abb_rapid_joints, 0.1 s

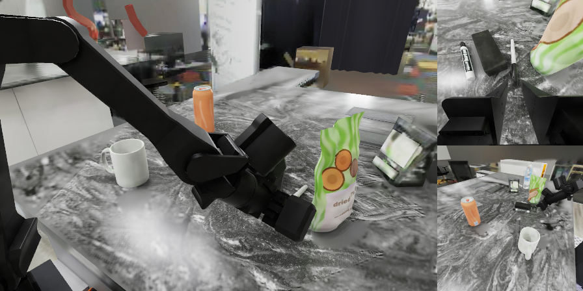R joints -33 102 51 2 -21 -23, 387 -179 35, 71 -3 -71, -5 -100 0, 22. Camera 27 -372 373, 66 60 -45, 66 -75 -3
MoveAbsJ [-33.2,101.8,50.5,1.6,-21.2,-22.6], vmax, fine, tool0;
g_MoveTo 22.5;

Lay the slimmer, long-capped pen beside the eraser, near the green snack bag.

MoveAbsJ [-34.0,90.5,47.8,-7.6,-21.8,-23.8], vmax, fine, tool0;
g_MoveTo 59.8;
